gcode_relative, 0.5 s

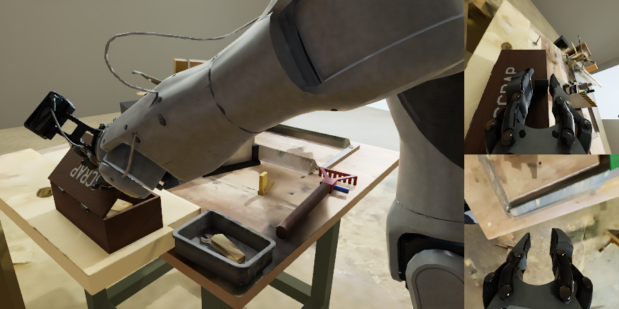R 439 -394 199, 12 41 -91, 96 -28 0, 34. L 456 520 213, 96 -17 -20, 1 -73 68, 25. Camera -155 789 427, 64 -67 -37, -73 -69 0

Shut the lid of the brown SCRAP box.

T1 G91 G1 X0.0 Y0.0 Z0.0 A0.0 B0.0 C0.0 S34.4
T2 G91 G1 X0.4 Y-28.2 Z-25.3 A19.1 B0.5 C0.2 S13.2
